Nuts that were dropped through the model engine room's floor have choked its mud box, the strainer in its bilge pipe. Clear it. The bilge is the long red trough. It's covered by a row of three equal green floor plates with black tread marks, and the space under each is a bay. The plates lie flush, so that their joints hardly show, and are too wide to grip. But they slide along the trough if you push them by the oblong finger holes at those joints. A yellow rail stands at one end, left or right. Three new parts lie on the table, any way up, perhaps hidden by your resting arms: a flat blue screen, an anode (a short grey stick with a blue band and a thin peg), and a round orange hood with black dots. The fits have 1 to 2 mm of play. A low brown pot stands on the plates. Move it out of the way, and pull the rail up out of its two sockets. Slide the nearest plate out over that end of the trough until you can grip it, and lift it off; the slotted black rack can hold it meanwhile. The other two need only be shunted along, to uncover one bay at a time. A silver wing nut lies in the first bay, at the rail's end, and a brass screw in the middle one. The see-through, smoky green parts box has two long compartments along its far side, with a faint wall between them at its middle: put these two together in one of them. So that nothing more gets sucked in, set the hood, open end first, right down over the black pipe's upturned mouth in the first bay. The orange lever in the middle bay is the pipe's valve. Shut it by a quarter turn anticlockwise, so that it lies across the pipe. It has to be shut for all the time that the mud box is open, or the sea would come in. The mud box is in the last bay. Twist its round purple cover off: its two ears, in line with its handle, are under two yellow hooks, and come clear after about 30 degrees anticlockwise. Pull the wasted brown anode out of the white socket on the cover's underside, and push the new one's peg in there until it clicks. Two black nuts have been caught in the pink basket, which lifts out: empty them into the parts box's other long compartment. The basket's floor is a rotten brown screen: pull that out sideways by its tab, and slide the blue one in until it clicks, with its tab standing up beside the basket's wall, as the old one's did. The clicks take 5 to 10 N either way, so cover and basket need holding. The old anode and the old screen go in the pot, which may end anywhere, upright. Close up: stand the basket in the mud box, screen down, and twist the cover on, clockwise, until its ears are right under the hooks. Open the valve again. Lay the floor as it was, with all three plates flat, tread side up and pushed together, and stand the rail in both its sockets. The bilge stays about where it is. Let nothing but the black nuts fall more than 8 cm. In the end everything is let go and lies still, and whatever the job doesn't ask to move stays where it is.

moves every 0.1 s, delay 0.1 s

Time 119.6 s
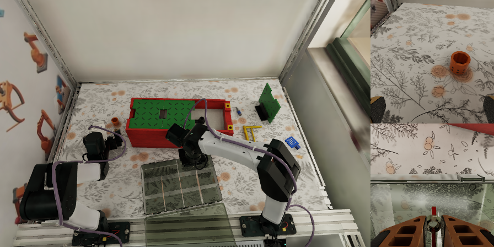C557 R510702341500599513598497518013 L413703376476543587597501525093

R501498497
R502499497
R502499498
R502499498
R502499498
R502499498
R502499498
R502499498
R502499498
R502500498
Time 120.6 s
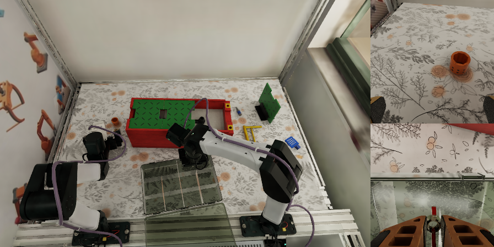C557 R510701340499599513598499519013 L413703376476543587597501525093

R502500499
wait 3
R501503499
R501505499
R501511500
